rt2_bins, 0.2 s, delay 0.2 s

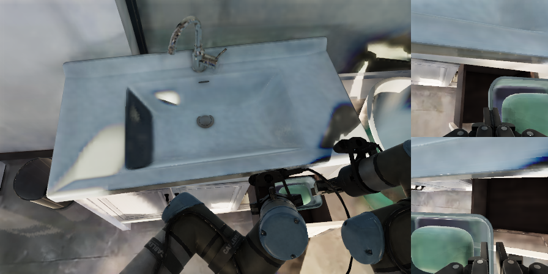R 348 -340 48, 12 29 -95, 0 -96 -29, 12. L 343 -215 52, 41 -28 -87, -1 -95 30, 3. Camera 177 4 762, 47 -7 -88, -14 -99 1

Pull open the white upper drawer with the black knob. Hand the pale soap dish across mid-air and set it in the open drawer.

0 128 128 128 128 127 128 255 128 128 128 128 128 128 254
